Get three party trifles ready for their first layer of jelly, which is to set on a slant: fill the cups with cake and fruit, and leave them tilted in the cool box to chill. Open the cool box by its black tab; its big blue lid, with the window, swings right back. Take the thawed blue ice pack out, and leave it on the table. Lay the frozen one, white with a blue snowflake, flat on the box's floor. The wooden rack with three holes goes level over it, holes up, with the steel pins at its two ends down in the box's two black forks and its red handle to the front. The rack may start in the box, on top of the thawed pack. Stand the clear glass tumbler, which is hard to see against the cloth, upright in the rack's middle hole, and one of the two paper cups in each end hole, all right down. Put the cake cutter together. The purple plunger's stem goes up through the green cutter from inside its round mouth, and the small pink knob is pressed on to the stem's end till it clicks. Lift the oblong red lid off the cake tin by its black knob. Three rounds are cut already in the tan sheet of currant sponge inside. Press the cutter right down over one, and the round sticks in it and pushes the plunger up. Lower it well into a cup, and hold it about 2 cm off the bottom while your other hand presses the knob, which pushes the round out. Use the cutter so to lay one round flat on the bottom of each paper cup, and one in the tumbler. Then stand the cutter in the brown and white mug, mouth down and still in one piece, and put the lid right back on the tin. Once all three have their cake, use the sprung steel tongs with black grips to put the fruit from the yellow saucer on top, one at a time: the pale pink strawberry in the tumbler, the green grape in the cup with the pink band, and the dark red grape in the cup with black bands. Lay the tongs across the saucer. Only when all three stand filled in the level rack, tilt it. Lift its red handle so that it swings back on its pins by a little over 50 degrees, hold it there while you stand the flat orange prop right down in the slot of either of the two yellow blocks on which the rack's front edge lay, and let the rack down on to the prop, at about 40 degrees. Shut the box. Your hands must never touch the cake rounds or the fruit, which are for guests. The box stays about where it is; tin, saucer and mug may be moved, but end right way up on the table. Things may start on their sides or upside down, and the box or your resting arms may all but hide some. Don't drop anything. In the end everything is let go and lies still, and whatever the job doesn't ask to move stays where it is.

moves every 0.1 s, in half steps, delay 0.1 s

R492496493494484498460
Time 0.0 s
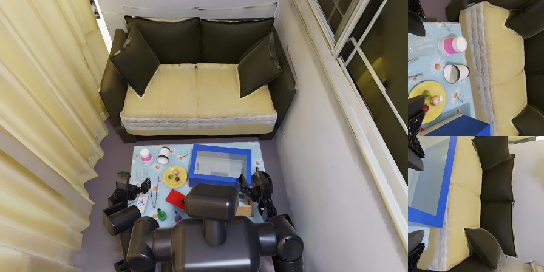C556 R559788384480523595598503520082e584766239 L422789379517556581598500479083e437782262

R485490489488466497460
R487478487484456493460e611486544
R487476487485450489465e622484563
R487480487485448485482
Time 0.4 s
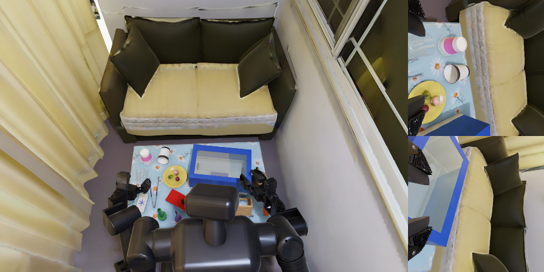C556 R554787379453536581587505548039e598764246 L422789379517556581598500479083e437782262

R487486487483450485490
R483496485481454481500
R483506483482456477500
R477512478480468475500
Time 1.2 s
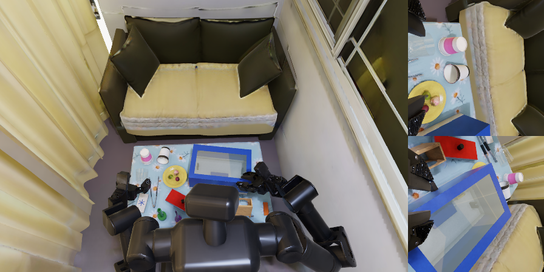C556 R545792370442569543563506577030e622760280 L422789379517556581598500479083e437782262

R482508493495512488500
R484506493495512492500
R496508504496512494500
R502512504496512494500e508490523
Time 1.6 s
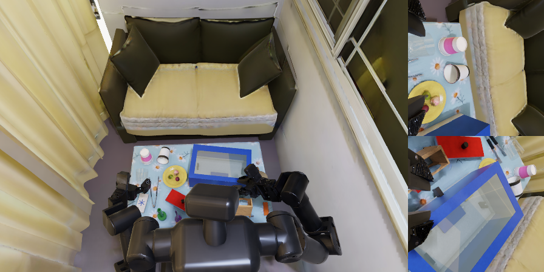C556 R542794368452576545571504570030e617765292 L422789379517556581598500479083e437782262

R496512498494512496500e519480517
R498514498494512496500
R498516498494512496500
R494514496494512496500e533460518
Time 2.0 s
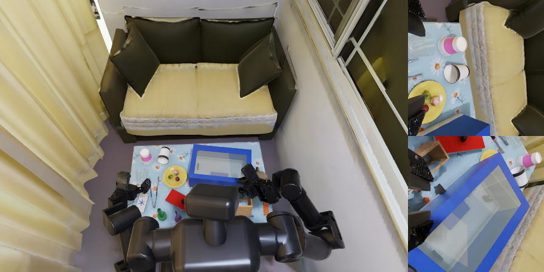C556 R540796367458578546577503564030e620762296 L422789379517556581598500479083e437782262

R496512496494512496500e537454521
R495524490491522491500
R487532485487534491500
R483538483483540491500
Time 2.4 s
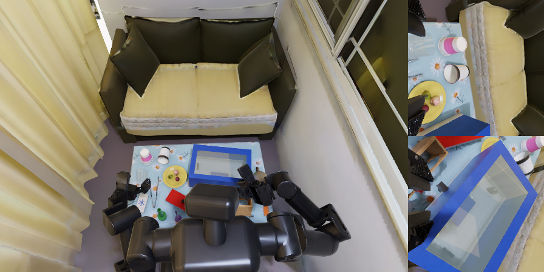C556 R540799366468582548585502553030e623758299 L422789379517556581598500479083e437782262

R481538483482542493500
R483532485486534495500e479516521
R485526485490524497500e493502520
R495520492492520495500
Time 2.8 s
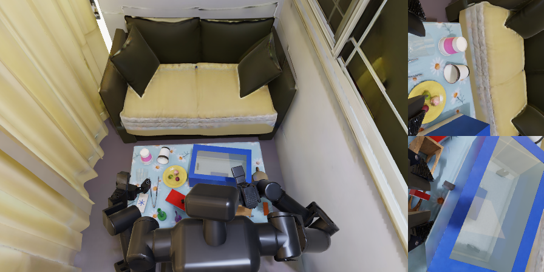C556 R537806363486588546597502526030e618763304 L422789379517556581598500479083e437782262

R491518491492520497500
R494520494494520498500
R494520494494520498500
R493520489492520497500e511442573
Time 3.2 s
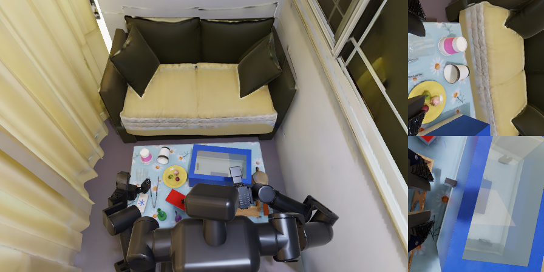C556 R535809362493590543599502512030e619758311 L422789379517556581598500479083e437782262

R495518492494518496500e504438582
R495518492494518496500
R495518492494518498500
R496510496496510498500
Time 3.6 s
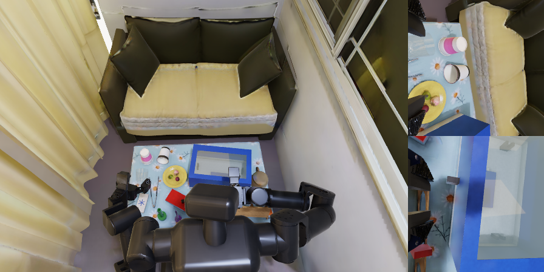C556 R534813360501592539600501495030e619748325 L422789379517556581598500479083e437782262

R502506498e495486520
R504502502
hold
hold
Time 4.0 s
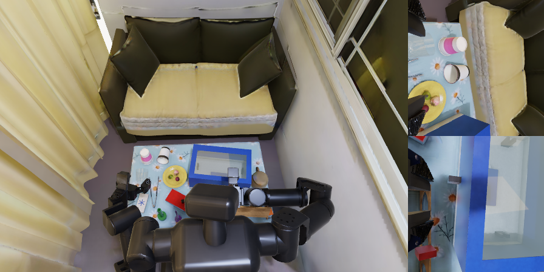C556 R534814360502593538600500494030e618745329 L422789379517556581598500479083e437782262

hold
R483514511502502498506
R464526522506506498506
R446538528508506499505
R444546532510508497500
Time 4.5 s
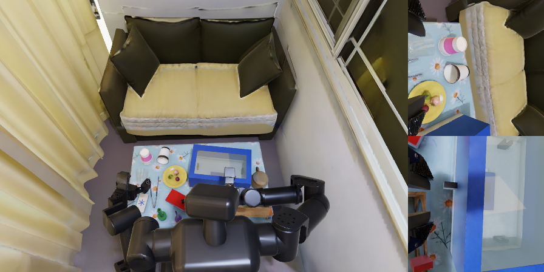C556 R527818364503591541600501491035e611747335 L422789379517556581598500479083e437782262

R462562533508506497500
R482574535
R500576530
R502568524
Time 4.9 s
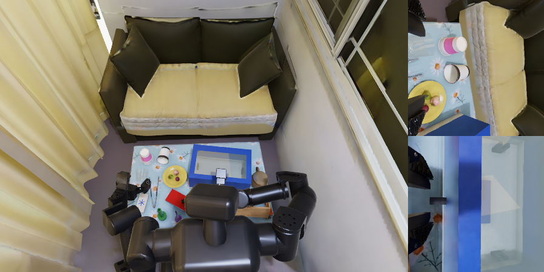C556 R521829370505590544599500488035e602749341 L422789379517556581598500479083e437782262

R507550519
R505536512
R500518504500502500495
R498508498500500500495e493496508
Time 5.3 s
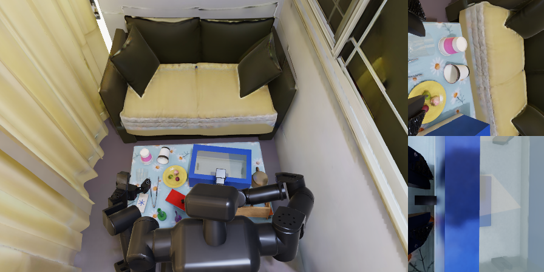C556 R522838374506589544599500487035e600751341 L422789379517556581598500479083e437782262

R498502496500500500490e495494508
R498500500500500500490
R496500498500500500490
R496498498500498500490
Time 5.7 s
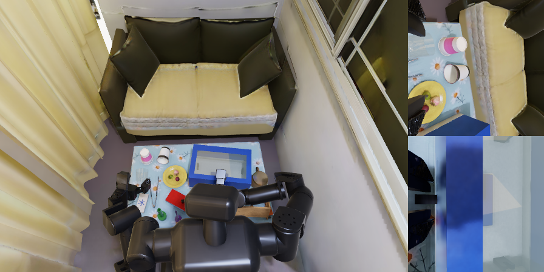C556 R522838374506589544599500487025e599751341 L422789379517556581598500479083e437782262

R498498498500498500490
R498498500500500500490
R498500500500500500491
R498500498500500500493
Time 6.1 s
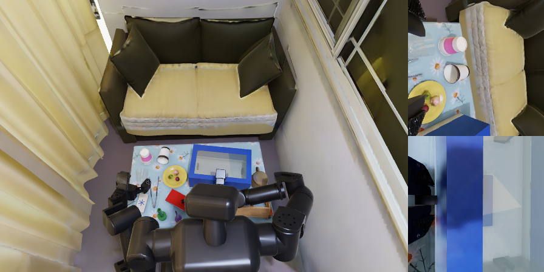C556 R522838374506589544599500487014e599751341 L422789379517556581598500479083e437782262

R500500498500500500494
R500500498500500500495
R500500498500500500495
R500500498500500500505
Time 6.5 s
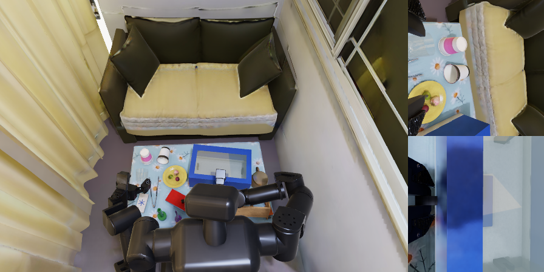C556 R522838374506589544599500487013e599751342 L422789379517556581598500479083e437782262

hold
hold
hold
R500472504
R499444508
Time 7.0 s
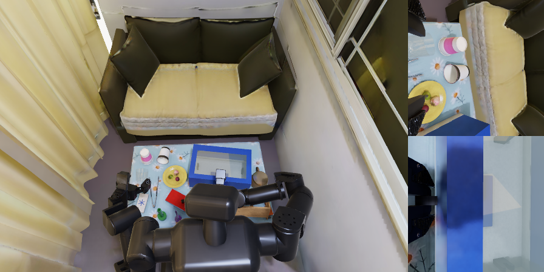C556 R522837373506590544599500487013e600750342 L422789379517556581598500479083e437782262

R500410522504500500500
R500392534506500500500
R501388548506500500500
R500390560508498501500
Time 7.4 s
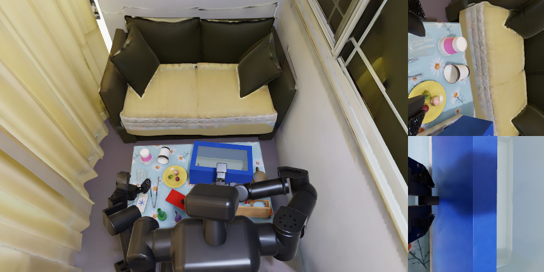C556 R523820377507589544599499487013e603742345 L422789379517556581598500479083e437782262

R503396572508500503500
R504400581508500503500e508424525
R506406593510500501500e502422526
R507412601510500501500
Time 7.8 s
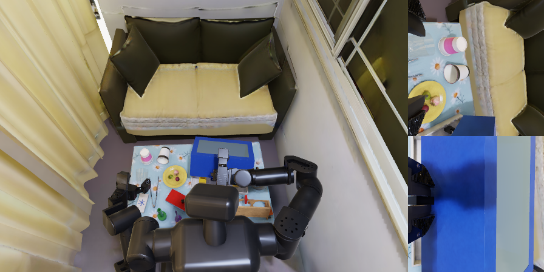C556 R525805388506589546599499488013e605732348 L422789379517556581598500479083e437782262

R505430597510502501500
R506442593510502501500
R506456579506502500500e491454513
R506464579e489454513
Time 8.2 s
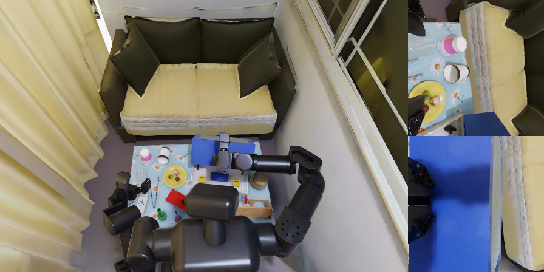C556 R526793405507587549599499488013e604722351 L422789379517556581598500479083e437782262

R506468581506500500500
R506472579
R507480577
R506484579504500500500
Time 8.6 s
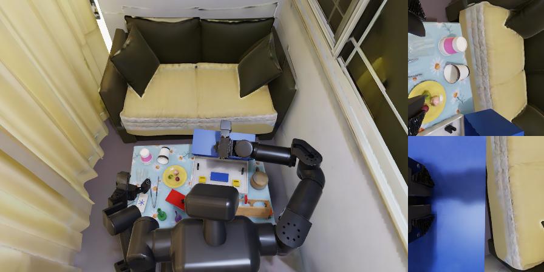C556 R528788420507586551599499488013e601716353 L422789379517556581598500479083e437782262

R507488577
R507496575504500500500
R505500571
R504502558
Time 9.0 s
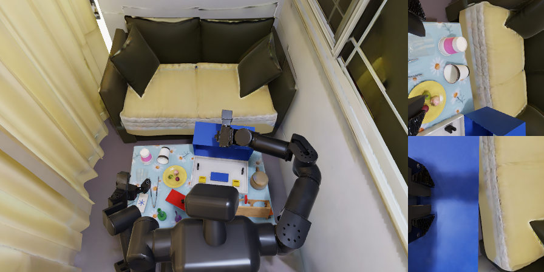C556 R530786435507584553599500488013e596714356 L422789379517556581598500479083e437782262

R503502546
R500502524
R499502520
R498502522502500500500
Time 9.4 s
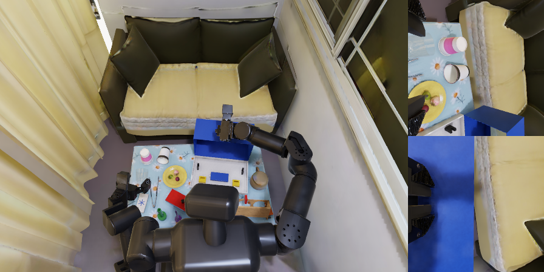C556 R531787441507584553599500488013e592713358 L422789379517556581598500479083e437782262

R500504524
R499504518
R499502516
R499502516
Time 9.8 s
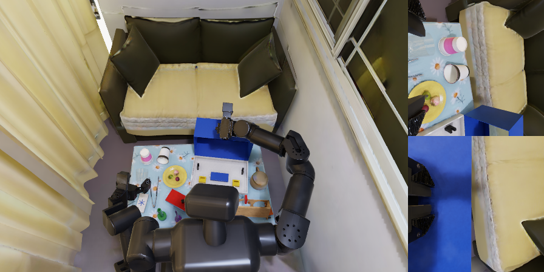C556 R531788445507584554599500487013e590713358 L422789379517556581598500479083e437782262

R499502516
R499502516
R497502510
R498500504
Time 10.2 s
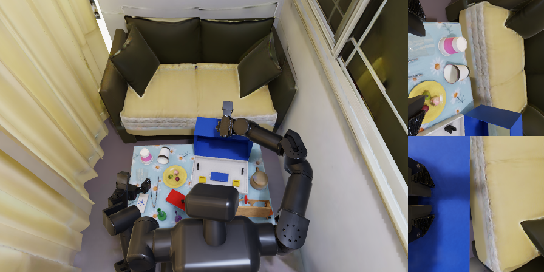C556 R531788448507584554599500487013e589714359 L422789379517556581598500479083e437782262

hold
hold
R496500500
R496500500
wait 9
R498500500500500500523
R498500500500500500523
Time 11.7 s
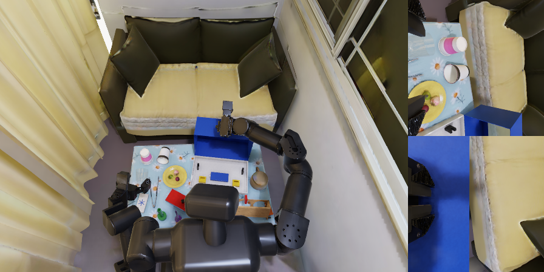C556 R531788448507584554599500487014e588713359 L422789379517556581598500479083e437782262

R500498500502500500519
R506498502502502500508
R506500500
R506500500
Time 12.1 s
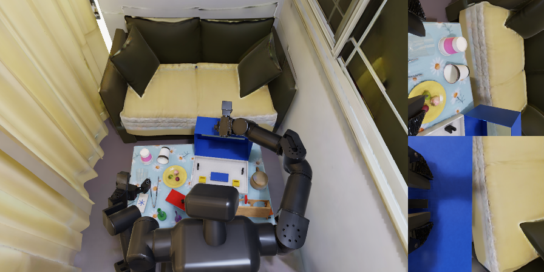C556 R530788448506583555599500488035e588713359 L422789379517556581598500479083e437782262

R506500500
R506500500
R505480486
R504460474
R500450476
R497456480
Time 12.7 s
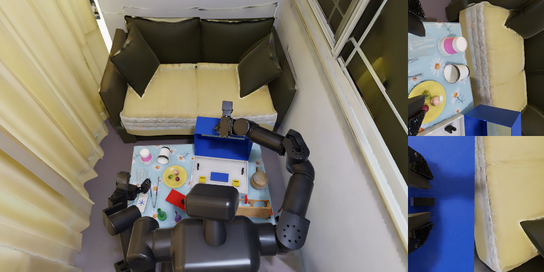C556 R530784444507584554599500487035e590712358 L422789379517556581598500479083e437782262

R501476488
R502490496
R506496500
R508498501
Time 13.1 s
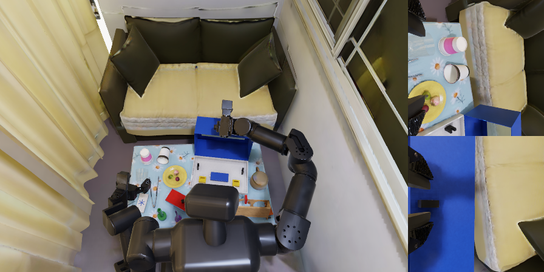C556 R530780442507583555599500488035e592710358 L422789379517556581598500479083e437782262

R506498500
R506498500
R506498500
R506498500
R506498500
R504498500
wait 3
R510492475492498499500 L528506506500512494489
R518484449484498501500 L555512512503524490489
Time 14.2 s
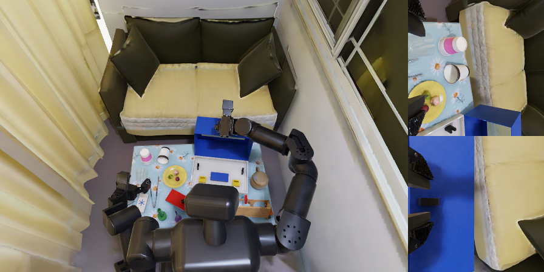C556 R531780440507585553599500487035e595710356 L424789379520555581597498476082e436782262

R528478418478498502500 L589520520503540486491
R534482394472498504500 L612528526503552484495
R538496380468496504500 L622532529503556488500e444490520
R537506378468496504500 L624534529503558492500e433488535
